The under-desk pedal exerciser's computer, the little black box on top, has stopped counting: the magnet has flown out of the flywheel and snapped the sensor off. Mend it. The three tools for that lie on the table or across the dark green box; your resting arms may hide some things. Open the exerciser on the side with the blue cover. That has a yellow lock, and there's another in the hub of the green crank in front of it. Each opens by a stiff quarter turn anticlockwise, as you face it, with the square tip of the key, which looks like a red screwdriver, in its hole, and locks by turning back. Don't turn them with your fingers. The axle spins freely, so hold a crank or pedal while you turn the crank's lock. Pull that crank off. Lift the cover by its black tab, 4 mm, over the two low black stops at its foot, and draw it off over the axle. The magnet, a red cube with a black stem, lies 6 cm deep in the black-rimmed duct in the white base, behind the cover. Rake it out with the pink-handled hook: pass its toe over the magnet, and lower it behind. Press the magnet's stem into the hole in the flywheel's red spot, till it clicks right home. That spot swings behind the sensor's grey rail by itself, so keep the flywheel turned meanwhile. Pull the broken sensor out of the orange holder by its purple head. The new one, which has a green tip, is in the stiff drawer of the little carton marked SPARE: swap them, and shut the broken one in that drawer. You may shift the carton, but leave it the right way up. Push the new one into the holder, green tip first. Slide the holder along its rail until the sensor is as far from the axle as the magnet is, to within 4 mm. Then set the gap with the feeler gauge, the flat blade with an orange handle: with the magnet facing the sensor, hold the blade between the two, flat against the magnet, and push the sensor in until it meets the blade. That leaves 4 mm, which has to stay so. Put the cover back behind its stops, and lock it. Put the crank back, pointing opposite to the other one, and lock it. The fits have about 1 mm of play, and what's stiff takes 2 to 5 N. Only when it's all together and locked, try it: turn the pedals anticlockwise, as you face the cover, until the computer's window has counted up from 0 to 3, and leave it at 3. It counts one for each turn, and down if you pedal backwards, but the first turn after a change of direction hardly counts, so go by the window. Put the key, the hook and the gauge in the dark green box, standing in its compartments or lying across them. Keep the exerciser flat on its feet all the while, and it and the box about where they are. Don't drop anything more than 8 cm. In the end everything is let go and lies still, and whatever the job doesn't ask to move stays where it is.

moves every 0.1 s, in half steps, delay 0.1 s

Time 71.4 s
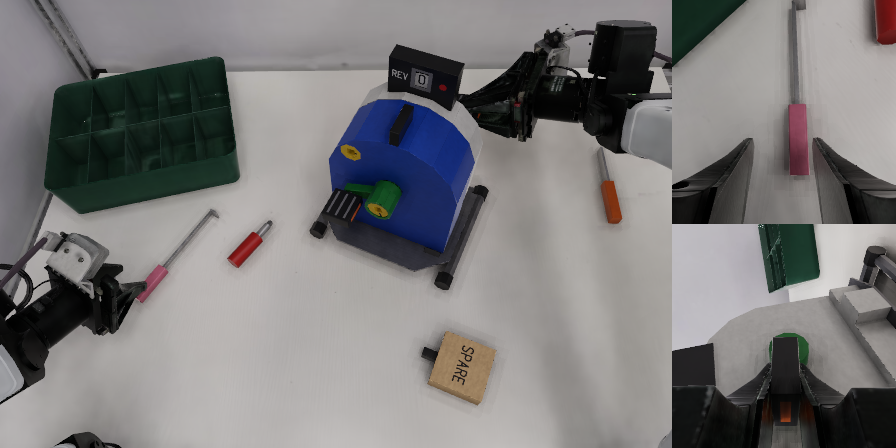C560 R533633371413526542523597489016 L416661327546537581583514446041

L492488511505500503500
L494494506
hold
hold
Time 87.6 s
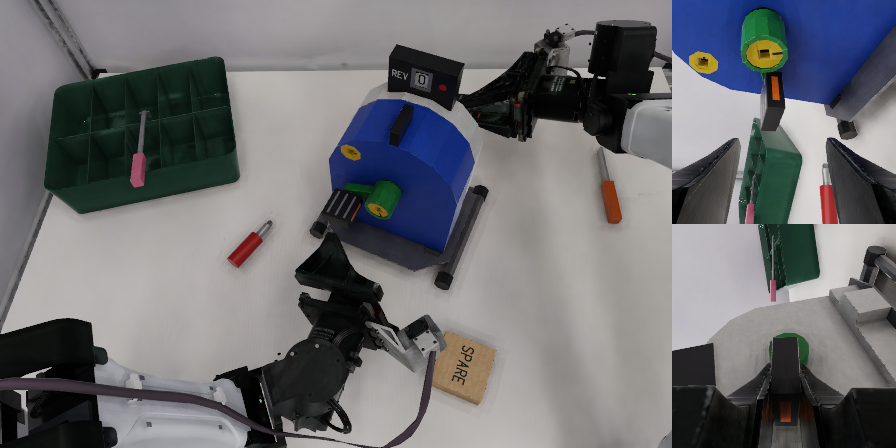C560 R533633371413526542523597489016 L497640320540508591528594479060

L522470526508496486500
L520470529506496489500
L518476530505498491500
L513482530504498493500
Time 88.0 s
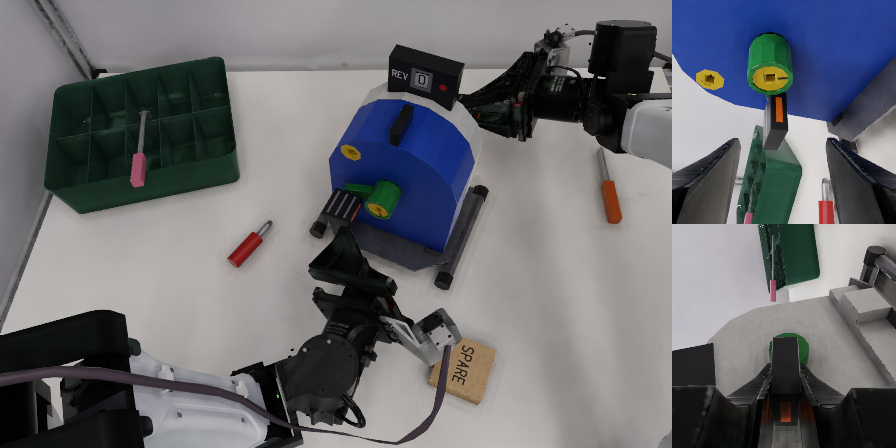C560 R533633371413526542523597489016 L500638322539505592532593481060

L514488528503498495500
L518486526503500495500
L518484526503500495500
L515484522503500495500
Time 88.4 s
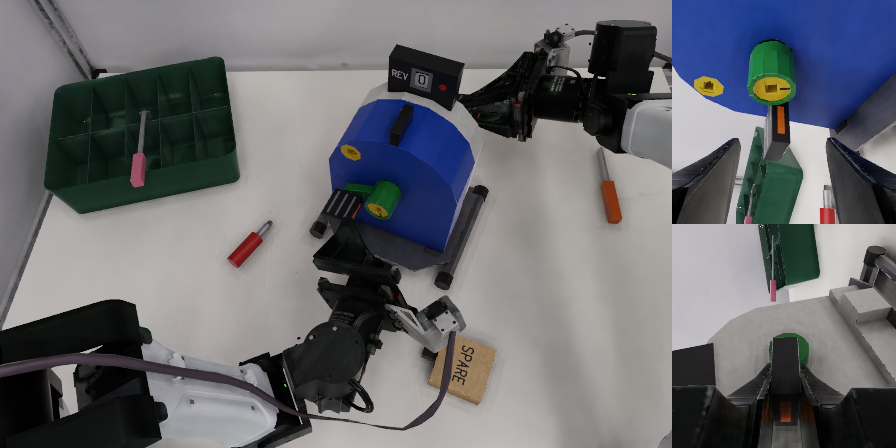C560 R533633371413526542523597489016 L501638325539505592532593482060

L511486517
L508488514
L508490511
L506490510
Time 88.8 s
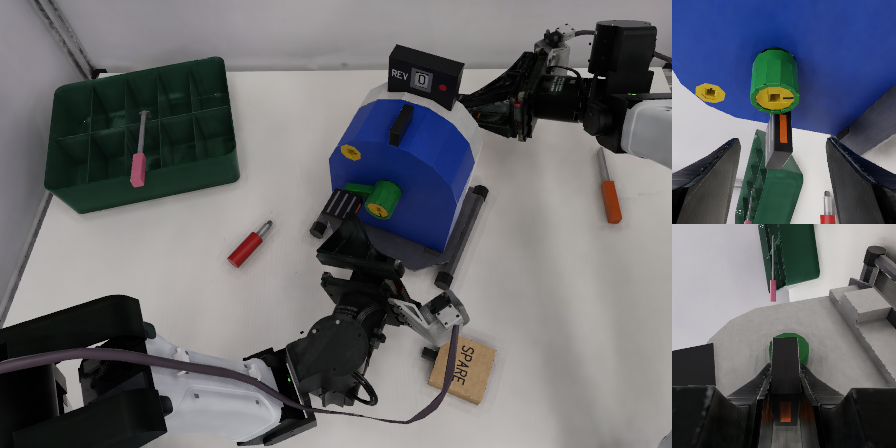C560 R533633371413526542523597489016 L502638326539504592533593482060

L505490512
L504490509
L503492506
L502496501
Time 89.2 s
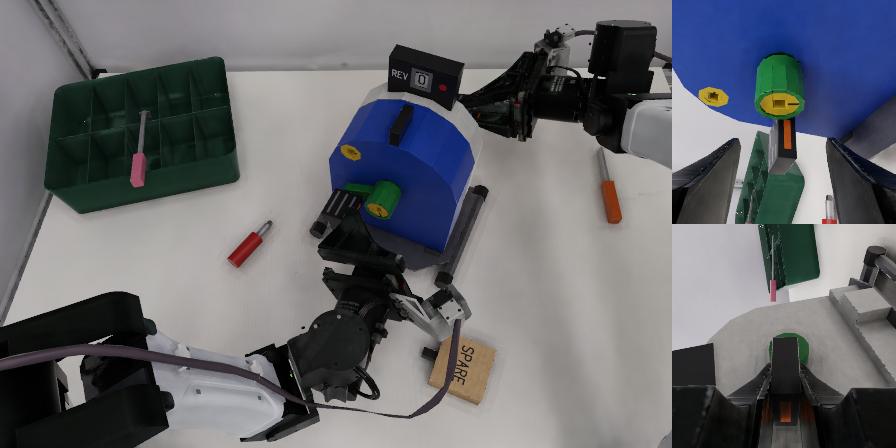C560 R533633371413526542523597489016 L503636327539503592534592483060

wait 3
L510500519
L518500537
L528498557502500501500
L531500560
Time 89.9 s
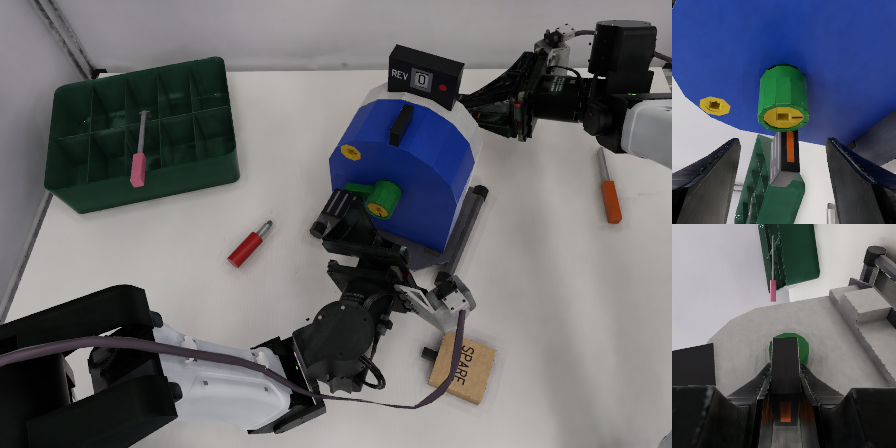C560 R533633371413526542523597489016 L505635332538502593536592484060

L524504540
L515506518500504504500
L508508502497504505500
L504508500498504504500
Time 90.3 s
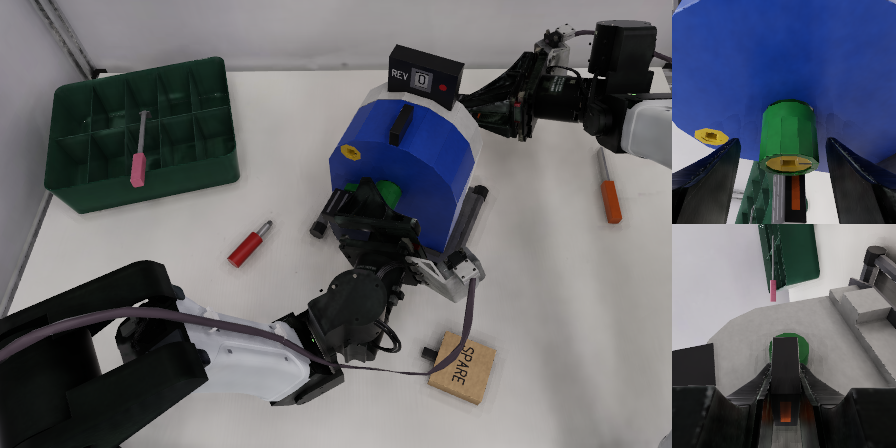C560 R533633371413526542523597489016 L507635337538501592535592484060

L504508500
L504506502
L501506503
L501504503
